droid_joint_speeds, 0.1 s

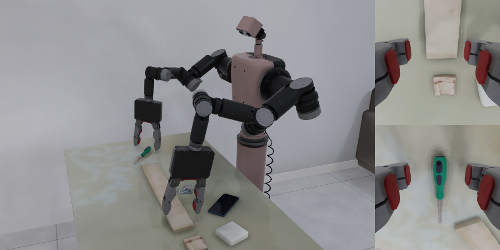R joints -26 108 -134 41 28 -99 -8, 508 -255 38, 5 -5 -100, -75 66 -7, 106. L joints -155 -75 124 -50 -42 95 77, 556 460 72, 17 -11 -98, -98 6 -17, 106. Camera 952 1615 857, -32 -88 -34, -94 34 0

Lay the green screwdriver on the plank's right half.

[0.00, 0.00, 0.00, 0.00, 0.00, 0.00, 0.00, 0.00, 0.00, 0.00, 0.00, 0.00, 0.00, 0.00, 0.00, 0.00]
